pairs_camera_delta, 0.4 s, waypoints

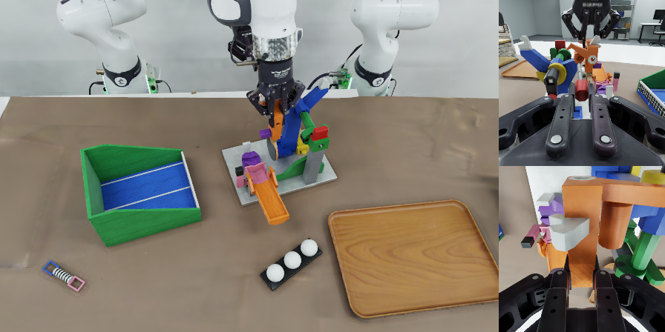R 65 -108 923, 7 75 65, 94 -26 20, 23. L 25 -270 1048, 27 87 -41, -96 21 -18, 18. Camera 896, 2 -58 -82

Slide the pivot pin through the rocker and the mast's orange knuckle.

R: position x=+9 y=-3 z=+2 rotation rx=-0.5 ry=+0.4 rz=+0.7 grip=-23 | L: position x=+0 y=+0 z=+0 grip=-18
